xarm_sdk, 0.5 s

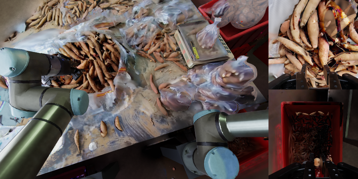R -43 -804 680, 0 1 -100, 100 8 0, 15. L 575 172 1009, 45 -27 -85, 85 42 32, 38. Camera 161 -3 1536, 38 -10 -92, -28 -96 -1
right.set_servo_cartesian([-42.7, -804.1, 679.6, 179.9, -0.3, 94.5])
right.set_gripper_position(146)
left.set_servo_cartesian([574.6, 172.0, 1009.3, 159.4, 24.9, 107.2])
left.set_gripper_position(364)

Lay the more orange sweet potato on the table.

right.set_servo_cartesian([-42.7, -804.1, 679.7, 179.9, -0.2, 94.5])
right.set_gripper_position(0)
left.set_servo_cartesian([604.6, 181.9, 1009.4, 158.1, 25.0, 104.1])
left.set_gripper_position(363)
